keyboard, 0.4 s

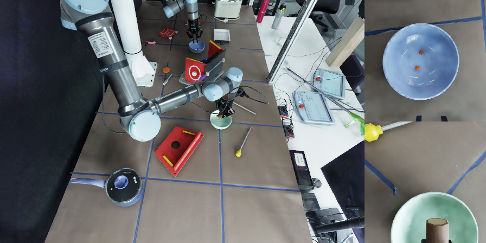R 246 924 693, -1 100 -1, 60 0 -80, 26. L 112 889 1377, 15 98 -13, 95 -18 -25, 26. Camera 1024, 1 82 57, 100 -1 0

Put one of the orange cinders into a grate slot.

R> x26 L> d3 f10 w20 k2 q2 j3 x1
